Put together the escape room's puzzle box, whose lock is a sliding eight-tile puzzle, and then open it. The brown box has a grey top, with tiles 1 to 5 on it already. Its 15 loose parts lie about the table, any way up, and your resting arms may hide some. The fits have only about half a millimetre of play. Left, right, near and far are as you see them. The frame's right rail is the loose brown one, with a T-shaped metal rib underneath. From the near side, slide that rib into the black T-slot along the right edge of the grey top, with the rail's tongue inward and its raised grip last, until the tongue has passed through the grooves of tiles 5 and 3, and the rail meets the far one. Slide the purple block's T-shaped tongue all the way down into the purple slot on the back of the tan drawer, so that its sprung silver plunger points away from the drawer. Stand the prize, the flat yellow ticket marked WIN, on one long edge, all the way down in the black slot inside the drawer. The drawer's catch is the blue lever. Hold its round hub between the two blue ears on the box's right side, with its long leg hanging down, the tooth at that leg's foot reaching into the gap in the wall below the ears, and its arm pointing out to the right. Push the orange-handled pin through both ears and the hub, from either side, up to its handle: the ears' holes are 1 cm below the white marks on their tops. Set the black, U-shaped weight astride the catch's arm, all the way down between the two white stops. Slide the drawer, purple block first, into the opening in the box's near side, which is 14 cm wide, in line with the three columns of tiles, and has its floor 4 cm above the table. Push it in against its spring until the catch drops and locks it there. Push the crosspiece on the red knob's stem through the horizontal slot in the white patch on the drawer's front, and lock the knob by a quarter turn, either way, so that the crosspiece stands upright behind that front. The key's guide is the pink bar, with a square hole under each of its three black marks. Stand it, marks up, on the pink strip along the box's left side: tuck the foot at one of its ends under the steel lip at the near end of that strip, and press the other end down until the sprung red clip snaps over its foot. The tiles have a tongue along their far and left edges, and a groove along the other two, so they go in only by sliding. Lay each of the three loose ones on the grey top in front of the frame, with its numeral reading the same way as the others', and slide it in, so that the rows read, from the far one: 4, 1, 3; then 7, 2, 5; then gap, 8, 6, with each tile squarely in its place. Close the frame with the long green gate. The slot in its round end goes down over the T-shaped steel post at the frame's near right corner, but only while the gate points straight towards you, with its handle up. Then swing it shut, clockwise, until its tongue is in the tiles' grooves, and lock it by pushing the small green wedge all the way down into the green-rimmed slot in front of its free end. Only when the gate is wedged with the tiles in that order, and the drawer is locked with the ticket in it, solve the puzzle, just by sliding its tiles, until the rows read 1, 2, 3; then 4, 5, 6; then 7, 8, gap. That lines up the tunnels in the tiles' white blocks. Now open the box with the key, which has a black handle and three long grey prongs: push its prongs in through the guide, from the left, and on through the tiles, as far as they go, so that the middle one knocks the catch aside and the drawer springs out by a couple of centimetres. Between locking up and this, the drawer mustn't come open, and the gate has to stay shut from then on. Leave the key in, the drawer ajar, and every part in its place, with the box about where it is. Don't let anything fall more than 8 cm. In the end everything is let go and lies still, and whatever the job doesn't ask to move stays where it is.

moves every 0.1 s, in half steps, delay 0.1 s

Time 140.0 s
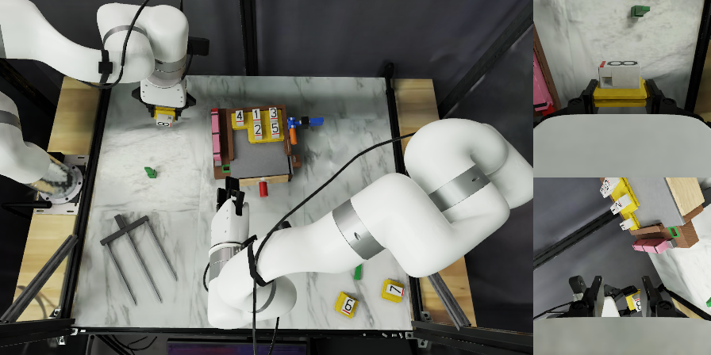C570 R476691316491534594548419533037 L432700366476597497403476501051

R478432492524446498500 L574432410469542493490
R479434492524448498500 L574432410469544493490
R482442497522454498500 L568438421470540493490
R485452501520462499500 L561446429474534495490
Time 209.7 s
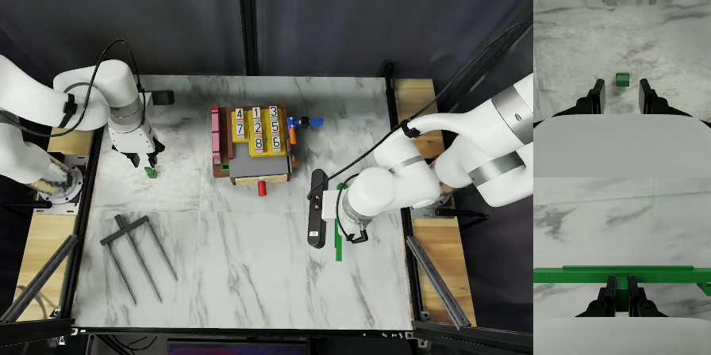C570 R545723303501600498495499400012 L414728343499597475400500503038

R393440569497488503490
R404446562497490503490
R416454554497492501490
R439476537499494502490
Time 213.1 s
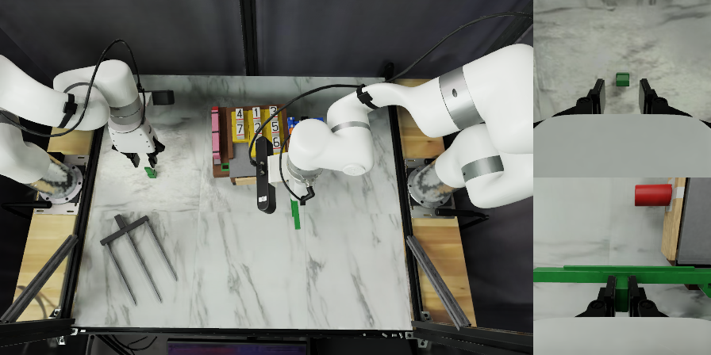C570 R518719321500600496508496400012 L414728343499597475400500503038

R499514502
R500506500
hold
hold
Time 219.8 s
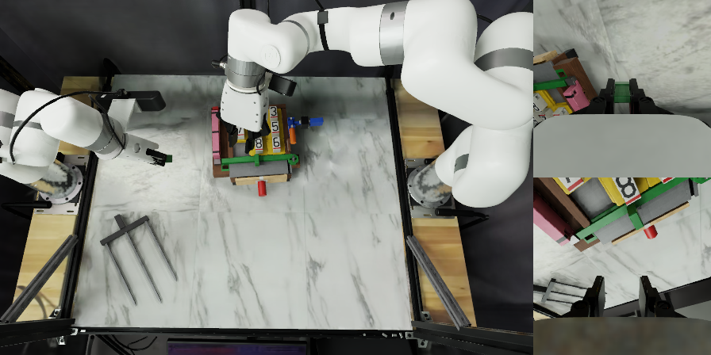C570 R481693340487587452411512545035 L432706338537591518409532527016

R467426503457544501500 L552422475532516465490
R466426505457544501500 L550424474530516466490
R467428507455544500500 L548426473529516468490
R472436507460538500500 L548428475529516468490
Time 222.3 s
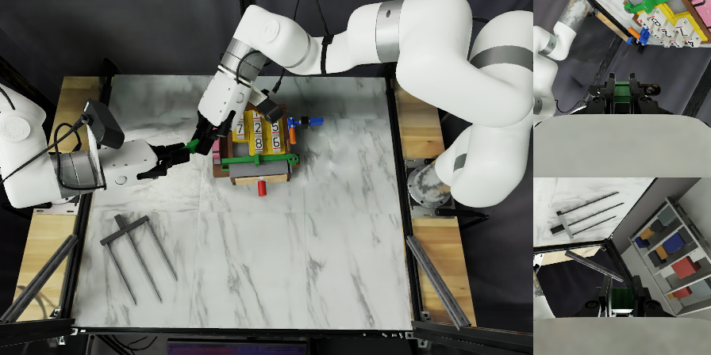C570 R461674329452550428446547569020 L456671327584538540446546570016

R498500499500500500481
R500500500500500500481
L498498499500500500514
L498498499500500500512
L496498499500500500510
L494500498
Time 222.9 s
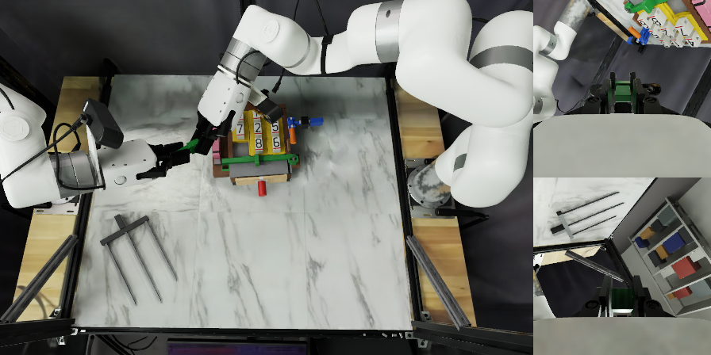C570 R460674329452550428446547569019 L455670327584538540446547570025

L486496493
L476492489
L459488483499500504500
L444488477495500509500
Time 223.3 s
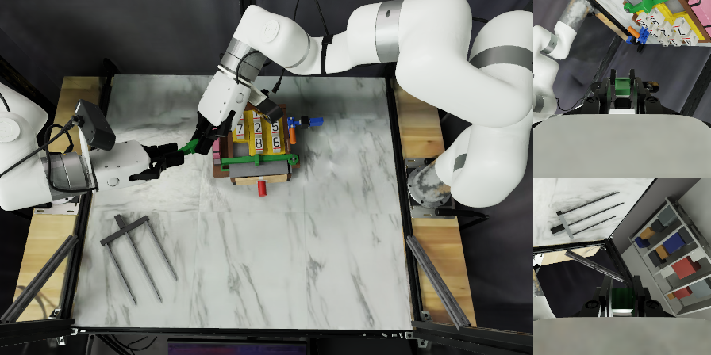C570 R460674329452550428446547569019 L451669326583538540445546570026

R500504500498504493490 L441504482487500523500
R502508501497508486490 L441522491482498536500
R505516504493512478490 L439530497479496544500
R507520505492518471490 L437534496478496547500
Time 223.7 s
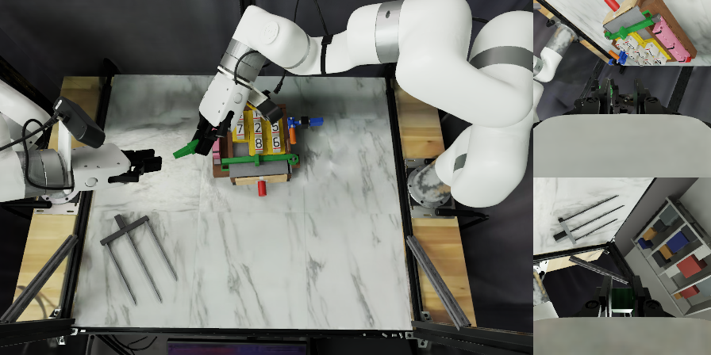C570 R461675330453552429453553571019 L438673323571560537434539565026

R508528507489524462490 L436532489476498548500
R511530506487528455490 L432534483472502552500
R511532506486528452490 L431532479472502552500
R511532506485528454490 L429530478472500552500
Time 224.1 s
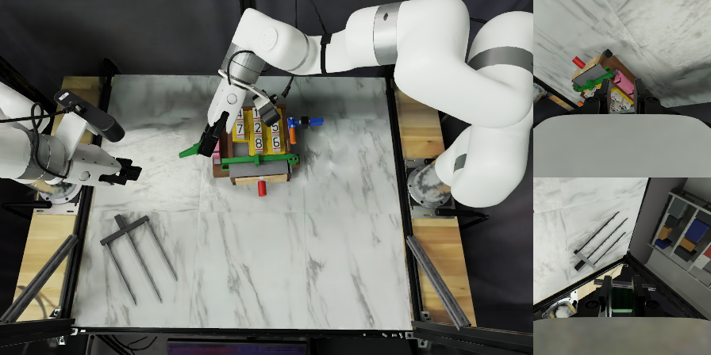C570 R463681331457560433487569571019 L423681320542588522422522559026

R510534508485530454490 L439526481474500546500
R512534509486530452490 L447524487478500541500
R512532509486528452490 L460520492486500531500
R509532510486528452490 L472514496490498522500
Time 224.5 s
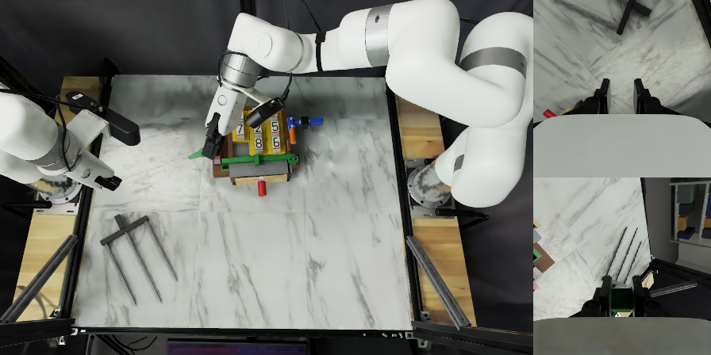C570 R465688332466567434529574560019 L410687316511599505418506557026

R509532510486530452490 L480510497492500516500
R509532510486530452490 L485506499496500511500
R511532511486530452490 L493504497
R510534512488530453490
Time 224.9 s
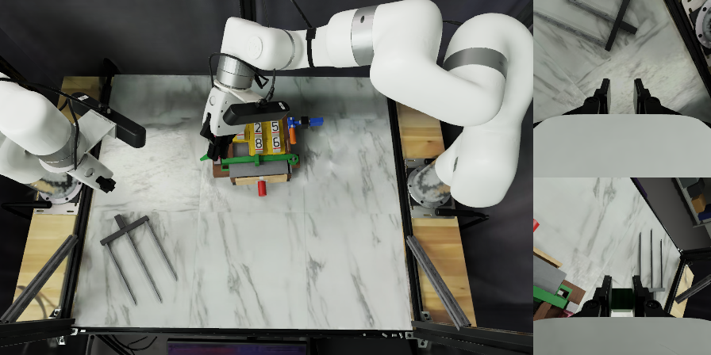C570 R468695334477571433568561541019 L407688316500600501418500557026

R510532512488530453490
R511532511486530452490
R509530510488524459490
R507528509491520467490
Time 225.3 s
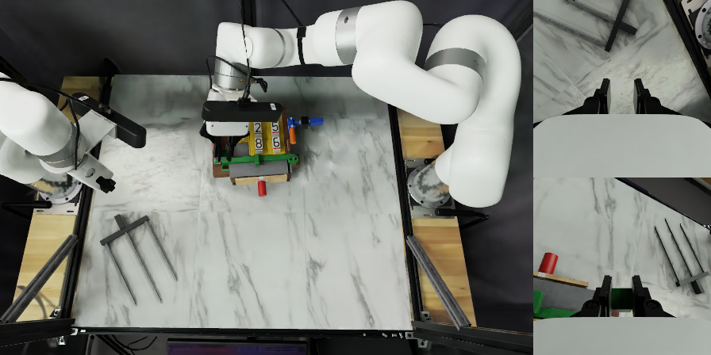C570 R470701336486571431591537520019 L407688315500600500418500557026

R504528508493514478490
R500530504496508488490
R501528503498504493490
R500520500
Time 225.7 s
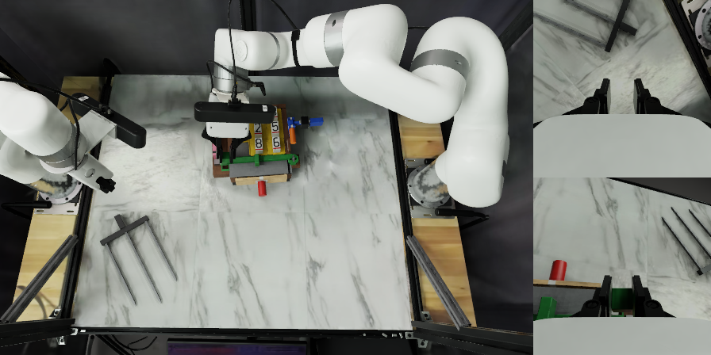C570 R471707337491569429597521508019 L407688315500600500418500557026

R500514500
R500510500
R500508500
R500506500
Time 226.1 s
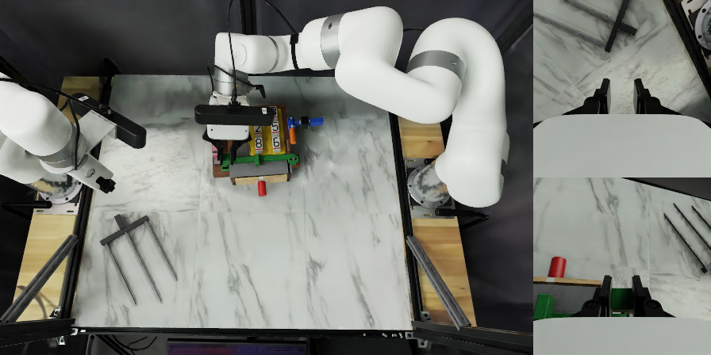C570 R471711337491569429598520508019 L407688315500600500418500557026

hold
hold
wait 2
R500506500500500500506
R500510500
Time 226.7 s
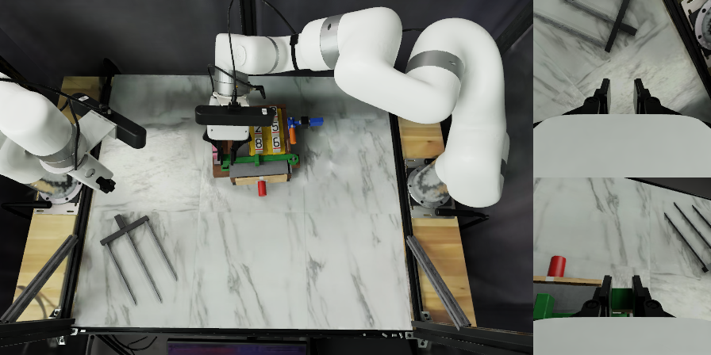C570 R471711337491569429598520508019 L407688315500600500418500557026

R500510500
R500508500
R500508500
R502506501
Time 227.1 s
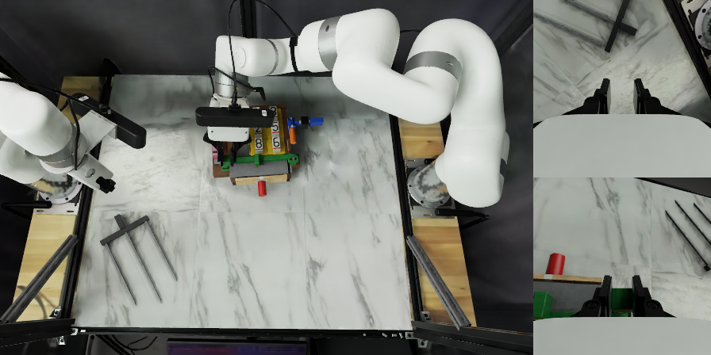C570 R471713337491569429598520508020 L407688315500600500418500557026

R504504500
R504502500
R502502501501500498500
R500502500500500496500
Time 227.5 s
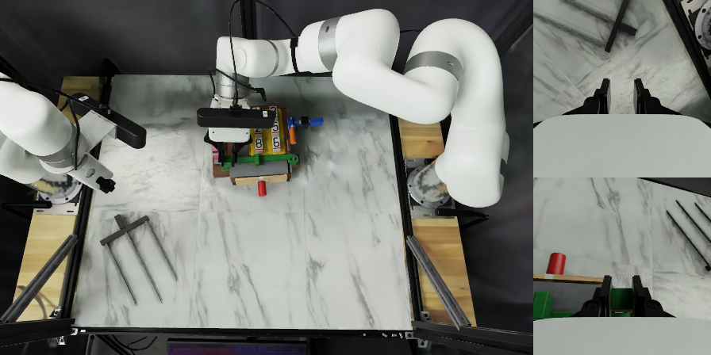C570 R472714337491569429598520508020 L407688315500600500418500557026

R498502499500500494500
R496502500501500492500
R496502500501498492500
R496502500501498492500
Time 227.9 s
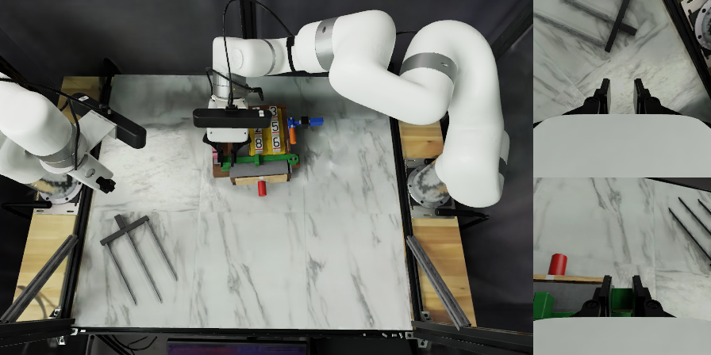C570 R471714337495570429598516508020 L406688315500600500418500557026

R496504500501500492500
R496504500501500492500
R494504500501500492500
R494504500502500490500
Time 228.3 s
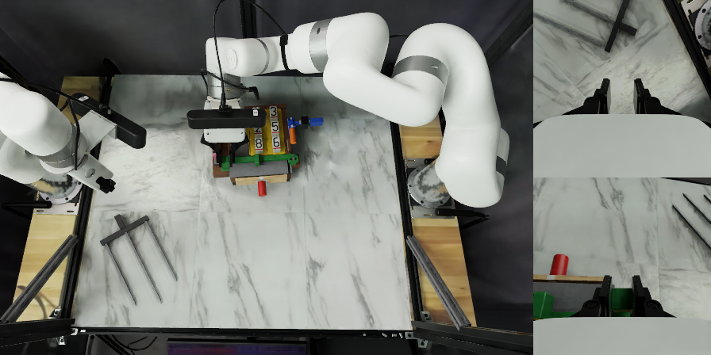C570 R471715337499571429599510508020 L406688315500600500418500557026

R494504500502500490500
R494502500501500492500
R496500500
hold
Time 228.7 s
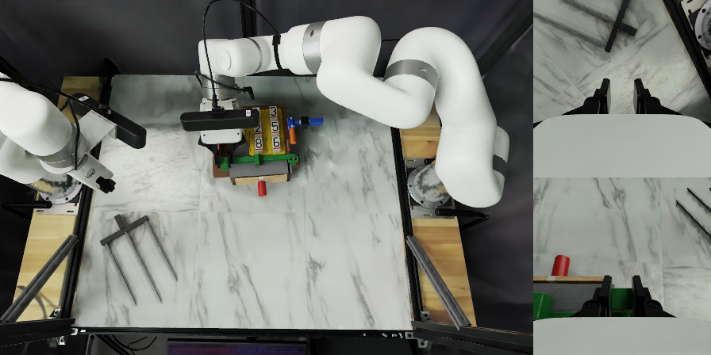C570 R470716337503571430600503508020 L406688315500600500418500557026

hold
hold
R496506499500500496507
R496510500501500492500
R496516500
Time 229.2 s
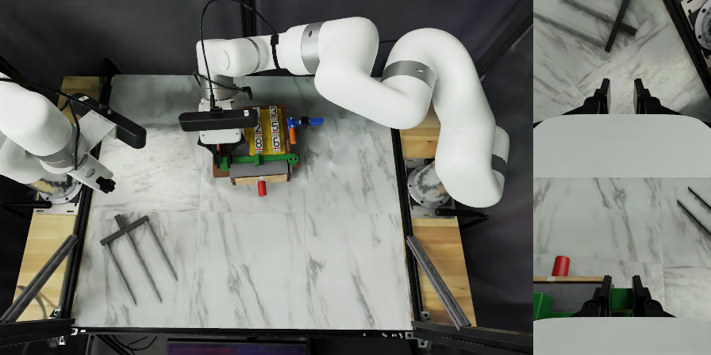C570 R470716337504571430600502508020 L406688315500600500418500557026

R498516499
R498514499
R500512500
R500508500
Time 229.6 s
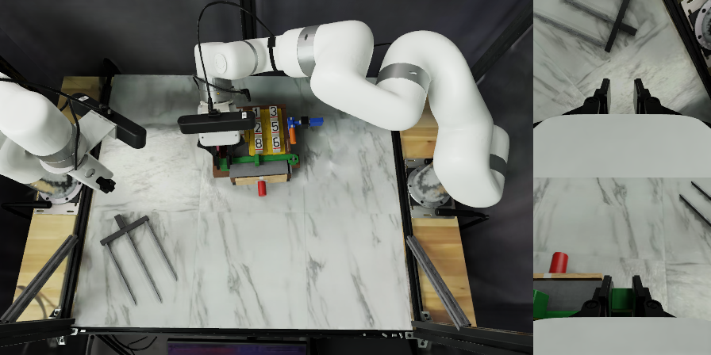C570 R469719337506571430600500508020 L406688315500600500418500557026

R501508498
R501506498
R501506498
R501506498
R501506498
R501506498
R501506498
R501506498
R501506498
R501506498
R501506498
R501506498
R500502500500500500514
R499498502500500500512
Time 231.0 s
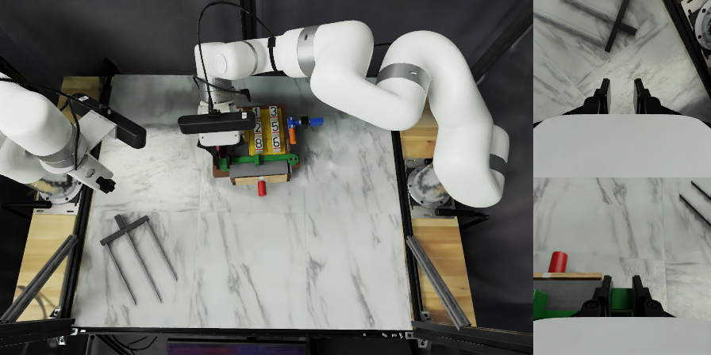C570 R469719337505571430600500508022 L406688315500600500418500557026

R501496503500500500508
R500496504
R500488513
R499480521
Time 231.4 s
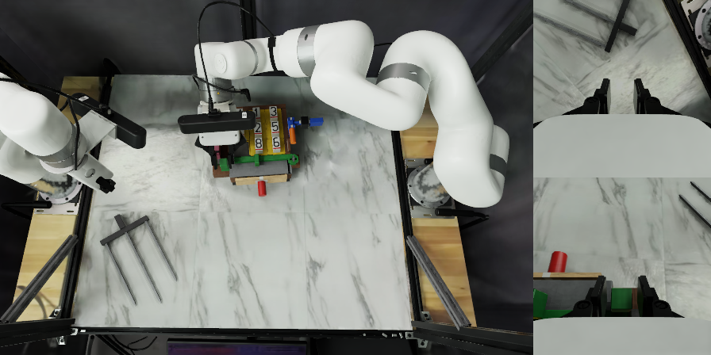C570 R469718337505571430600501508031 L406688315500600500418500557026

R505472544511502498500
R514468561525502496500
R520466578543502499500
R528472590556502499500
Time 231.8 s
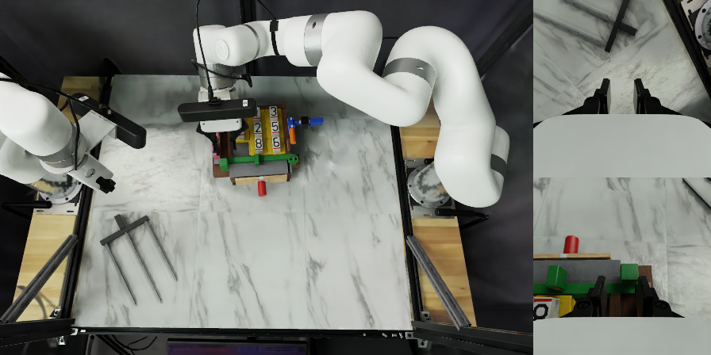C570 R471714348506580441600497507031 L406688315500600500418500557026

R531474588559500501500
R530480590561500503500
R525488576550498508500
R520496565544496508500
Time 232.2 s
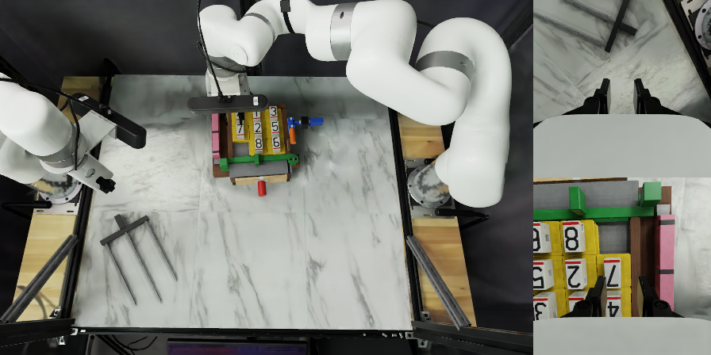C570 R476710367505597477600496505031 L406688315500600500418500557026

R515518540528496504500
R508534514512496502500
R509536505
R506528500
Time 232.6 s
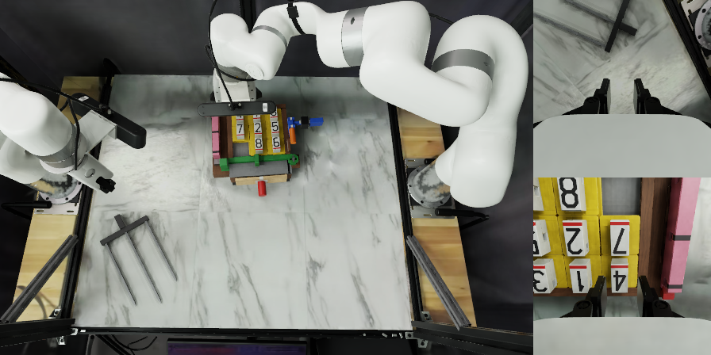C570 R478713376500600500600500508031 L406688315500600500418500557026

R503516499
R503506499
hold
hold
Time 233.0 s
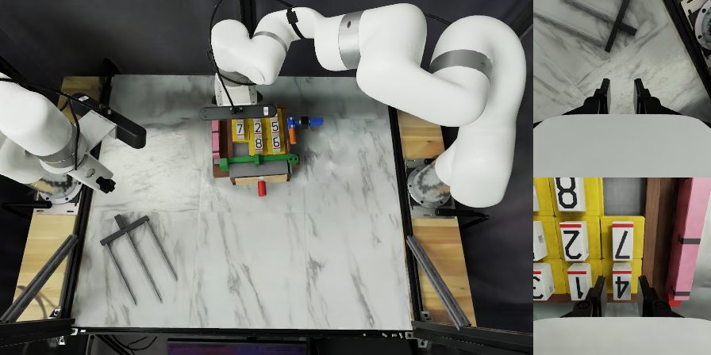C570 R478715376500600500600500508031 L406688315500600500418500557026

hold
R499512502
R499522502
R500528500
R500524500
R502516501500500500485
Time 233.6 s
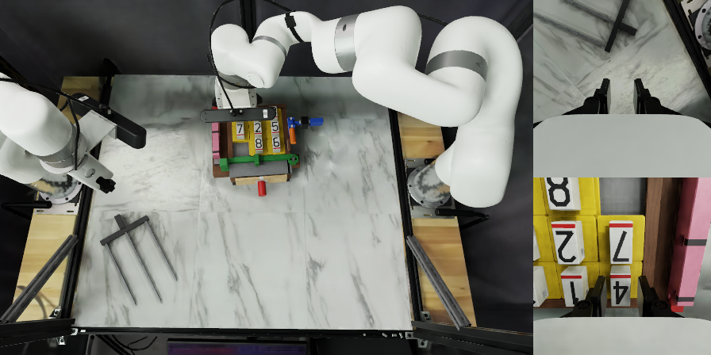C570 R478719376500600500600500508031 L406688315500600500418500557026

R502508501500500500485
R501504492500502500490
R500500483
R503500465
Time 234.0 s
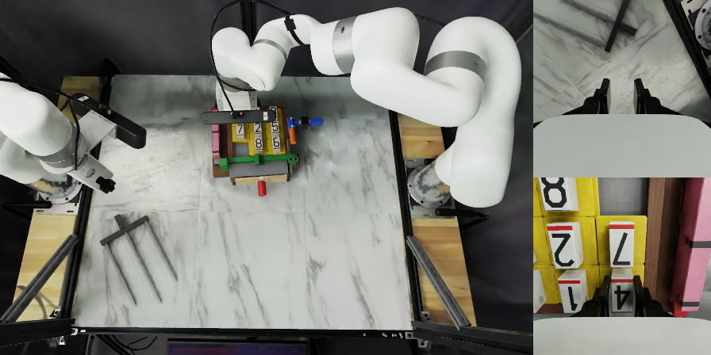C570 R478721376500600500600500507020 L406688315500600500418500557026

R503502452
R503502452
R504502455
R504500467
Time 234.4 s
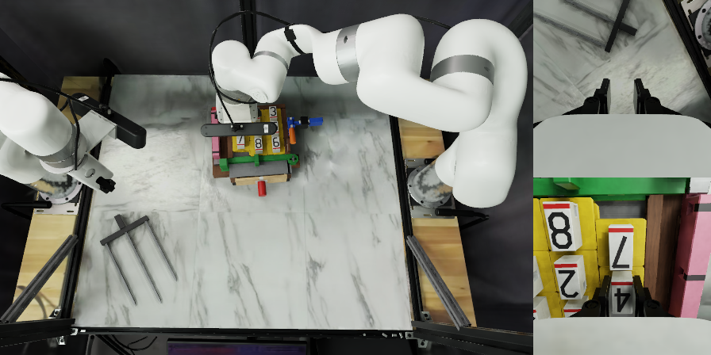C570 R479721367500600500600500507020 L406688315500600500418500557026

R502500477
R502500490
hold
hold
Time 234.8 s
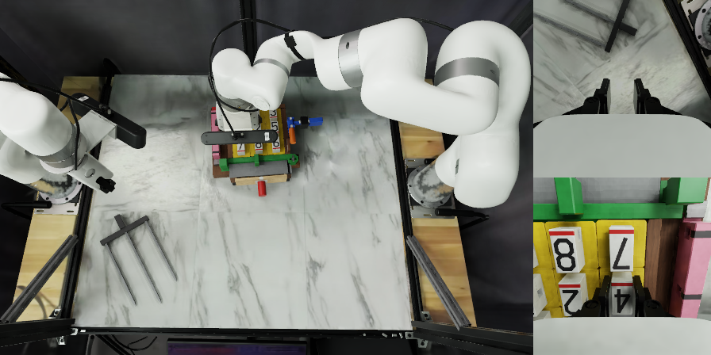C570 R479721363500600500600500507020 L406688315500600500418500557026

hold
R500500500500500500510
R500498500500500500510
R500482500500498500508
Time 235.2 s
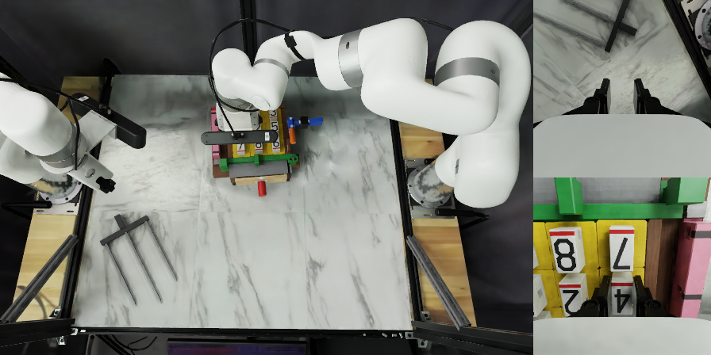C570 R479721363500600500600500507024 L406688315500600500418500557026

R501468503
R515466527
R535474549
R543490557
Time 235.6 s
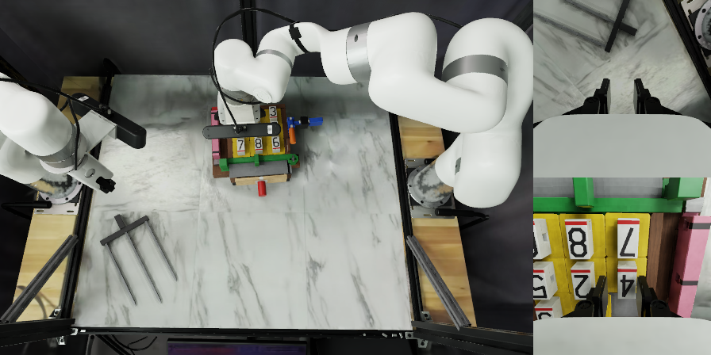C570 R482715366500600500600500509029 L406688315500600500418500557026

R542500554
R533514542
R523522530
R514528514
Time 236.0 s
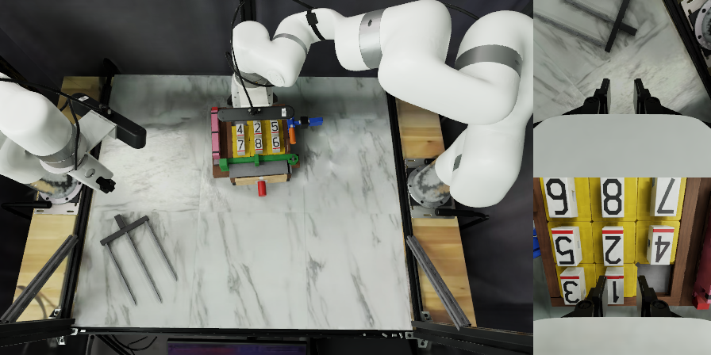C570 R488716376499600500600501508029 L406688315500600500418500557026

R507530505
R502520501501500498487
R502510501501500498487
R496502500500500500491
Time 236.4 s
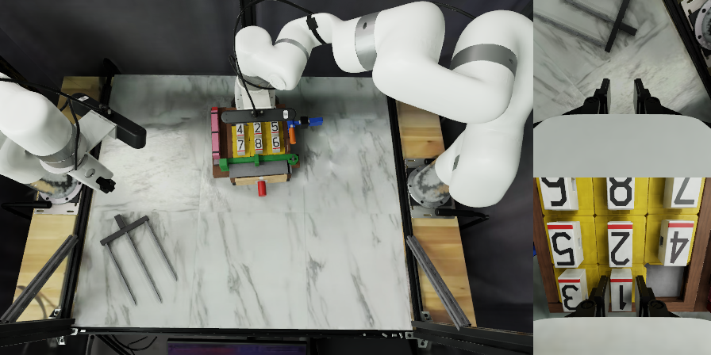C570 R490721377500600500600500508023 L406688315500600500418500557026

R492500499
R487500500
R485502499
R492500499
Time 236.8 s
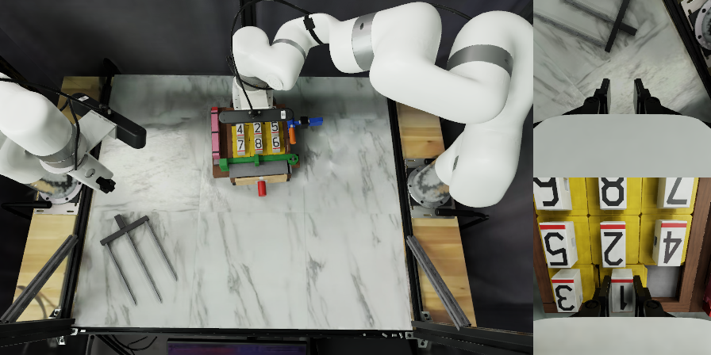C570 R488721377500600500600500508020 L406688315500600500418500557026

hold
hold
hold
R484500498
R467500498
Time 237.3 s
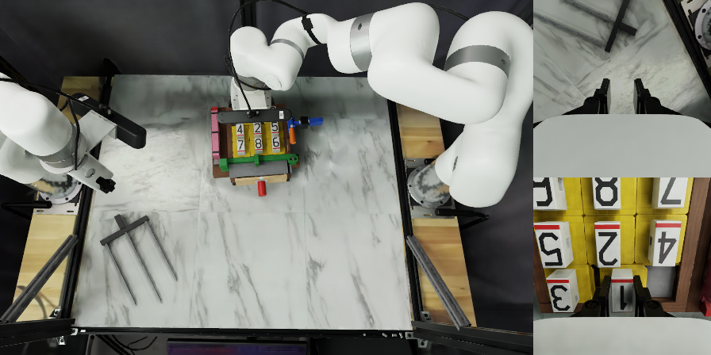C570 R487721377500600500600500508020 L406688315500600500418500557026

R458500497
R458500497
R468500499
R478500501
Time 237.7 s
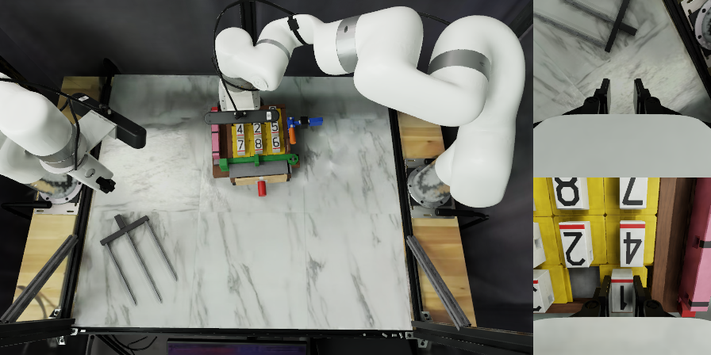C570 R479721376500600500600500508020 L406688315500600500418500557026

R489500500
hold
hold
hold
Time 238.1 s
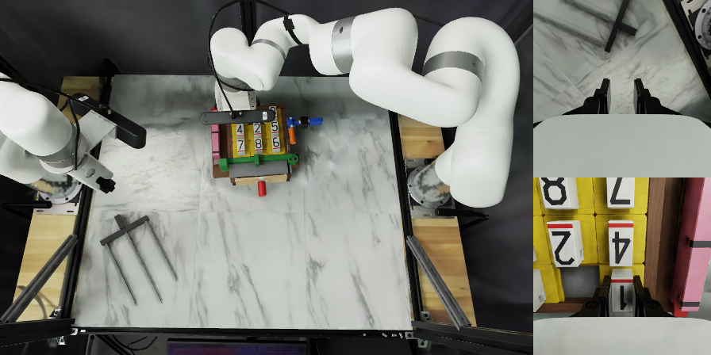C570 R478721376500600500600500508020 L406688315500600500418500557026

R498498499500500500510
R500498500500500500510
R500482500500500500507
R501468498
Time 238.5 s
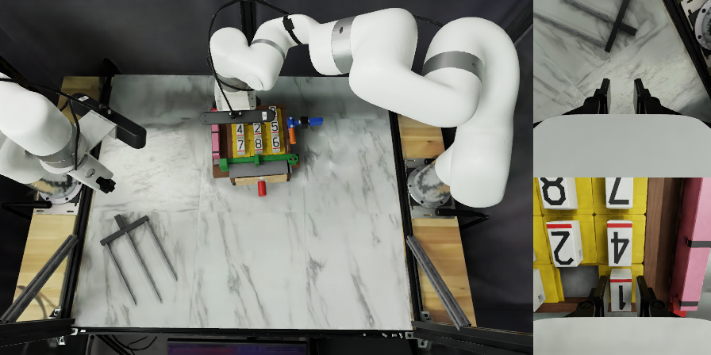C570 R478720376501600500600499508028 L406688315500600500418500557026

R520466482
R543474465
R555490456
R555500456
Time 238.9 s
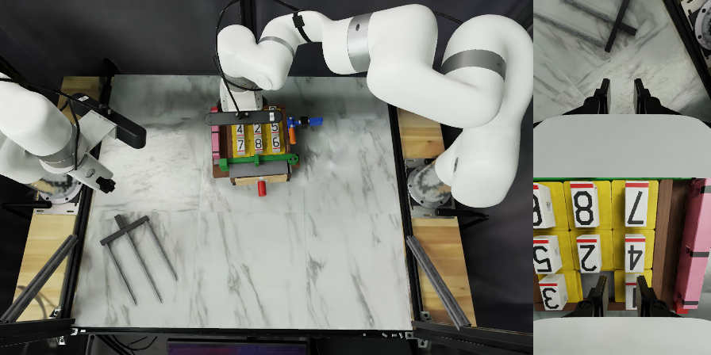C570 R482715372500600500600500508029 L406688315500600500418500557026

R544516467
R532524478
R518530487
R507528494
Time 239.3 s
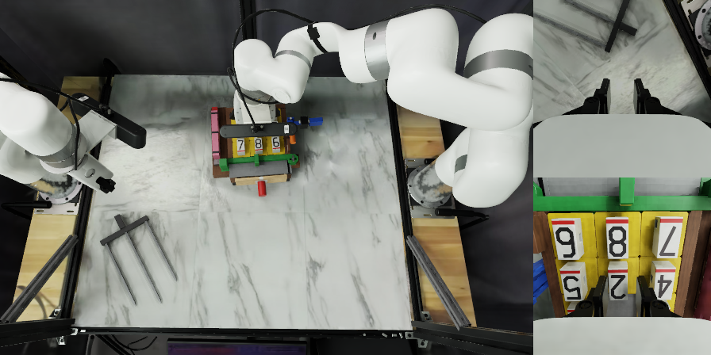C570 R490718366500600500600500508029 L406688315500600500418500557026

R503518499500500500488
R503510499500500500488
R501502509500500500491
R499500519
